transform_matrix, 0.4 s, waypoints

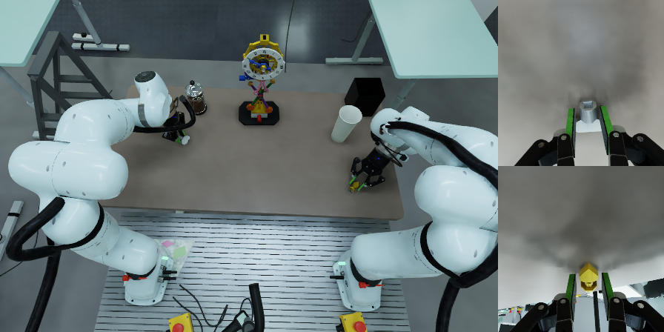R 300 -399 21, -46 41 -79, -69 -73 2, 35. L 493 327 24, -5 -13 -99, 93 -36 0, 33. Camera -143 27 1050, 44 0 -90, 3 -100 1
right matrix: 0.566 -0.687 -0.456 0.300 -0.551 -0.727 0.410 -0.399 -0.613 0.019 -0.790 0.021; gripper: 0.035
left matrix: 0.355 0.933 -0.053 0.493 0.924 -0.359 -0.132 0.327 -0.143 -0.002 -0.990 0.024; gripper: 0.033

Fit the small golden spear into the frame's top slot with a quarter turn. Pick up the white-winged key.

right matrix: 0.566 -0.687 -0.456 0.299 -0.551 -0.727 0.410 -0.398 -0.613 0.019 -0.790 0.019; gripper: 0.000
left matrix: 0.356 0.933 -0.050 0.494 0.923 -0.359 -0.137 0.326 -0.146 0.003 -0.989 0.021; gripper: 0.000
